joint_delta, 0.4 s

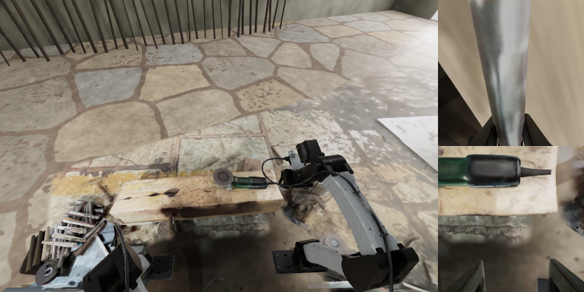R joints 7 70 75 -76 -7 8, 241 -258 361, 29 16 -94, 3 -99 -16, 47. L joints -132 99 67 -59 0 -19, -197 90 201, 2 2 -100, -92 38 -1, 18. Camera -102 43 1002, 65 -4 -76, -4 -100 2

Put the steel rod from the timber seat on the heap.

R500500500500500500501 L640401442463521487482
